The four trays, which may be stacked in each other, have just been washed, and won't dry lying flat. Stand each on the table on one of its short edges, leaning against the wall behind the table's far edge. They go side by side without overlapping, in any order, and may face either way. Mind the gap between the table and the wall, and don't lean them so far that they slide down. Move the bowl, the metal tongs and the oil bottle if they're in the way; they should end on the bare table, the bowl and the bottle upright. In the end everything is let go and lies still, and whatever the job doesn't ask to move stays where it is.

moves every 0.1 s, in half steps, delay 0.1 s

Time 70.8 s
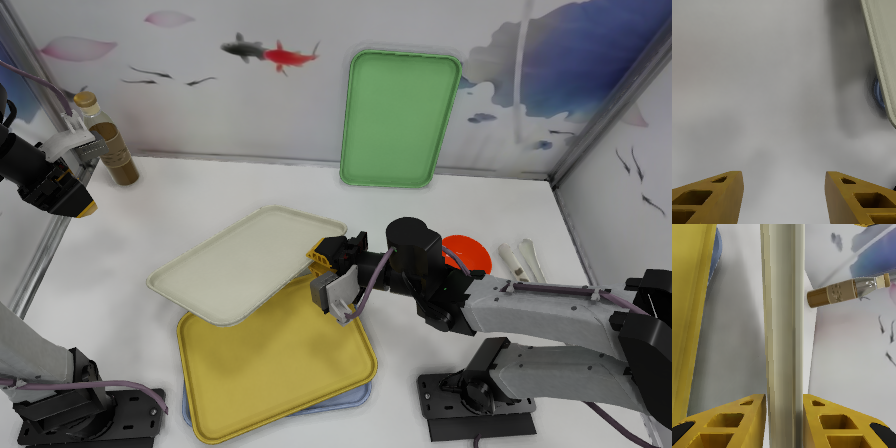C555 R505643335412534533480410539016 L416633351540591508568476431040

R511466473557482495490 L593498511491480485500
R504460480542486502490 L593494511491478485500
R499456486529490509490 L594494509491478485500
R495452491519492512490 L594494509491478485500
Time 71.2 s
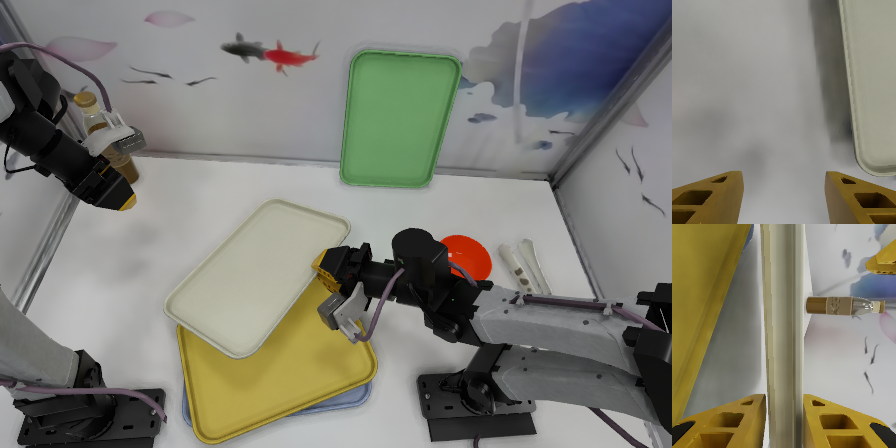C555 R507645333413536534469407518016 L430633354543590507571471436040

R495452489515494513490 L594494507489478485500
R493452489513494515490 L584494504489480485500
R493450491513494515490 L574496503489482485500
R495458491509494513490 L546498498491486489500
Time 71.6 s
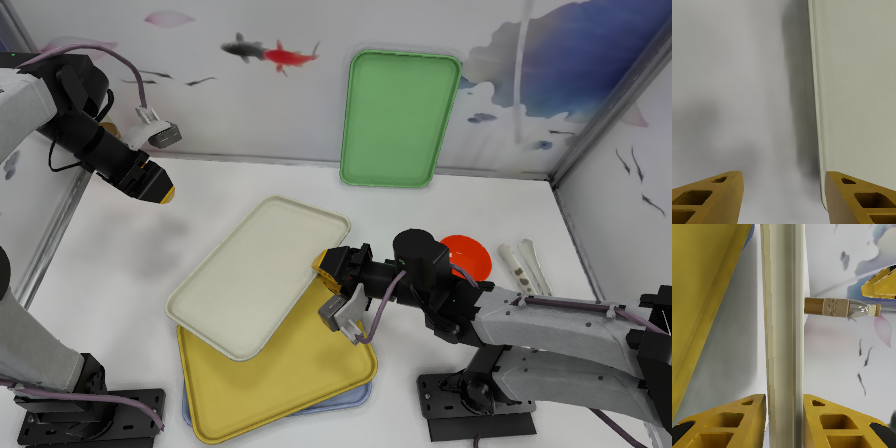C555 R507644333412534534469406513016 L444633358547588507573466441040

R497472494505496509490 L527500494493488491500
R497484494501496506490 L513500495497492494500
R496492496 L509502495498496496500
R496496498 L509502493
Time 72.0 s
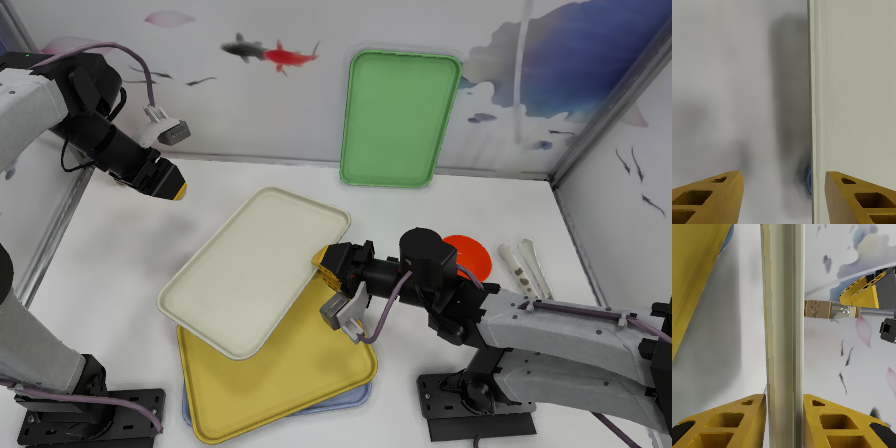C555 R507640332411529534473404510016 L447632358549587508576463446040

L509502493
L509500493
L507498495
L502494496
